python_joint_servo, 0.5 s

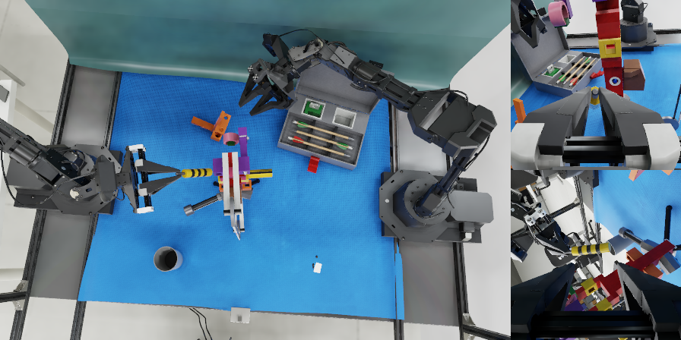R joints -39 16 0 67 67 13, 166 15 253, -51 73 -46, -4 -55 -83, 42. L joints -31 -35 69 -67 -51 57, -12 165 250, 25 -96 -10, -96 -24 -13, 6. Camera -195 -21 1047, 25 1 -97, 8 -100 1
right.servo_j([-0.684, 0.281, 0.000, 1.167, 1.168, 0.220])
right.gripper.move(0.042)
left.servo_j([-0.541, -0.616, 1.211, -1.164, -0.895, 0.997])
left.gripper.move(0.006)

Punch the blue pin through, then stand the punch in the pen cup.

right.servo_j([-0.710, 0.288, 0.144, 1.465, 1.142, 0.332])
left.servo_j([-0.247, -0.547, 1.297, -0.750, -0.999, 0.676])
left.gripper.move(0.000)
